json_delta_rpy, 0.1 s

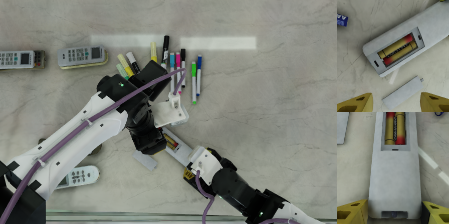R 186 -58 13, 48 57 -67, 77 -64 0, 44. L 246 45 68, -21 -23 -95, -87 -39 29, 40. Camera 151 -1 847, 20 1 -98, 0 -100 -1

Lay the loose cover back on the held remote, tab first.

{"right": {"grip": 0.36}, "left": {"position": {"x": -4.8, "y": 8.0, "z": -1.5}, "rotation": {"roll": -1.6, "pitch": -2.4, "yaw": -8.9}}}
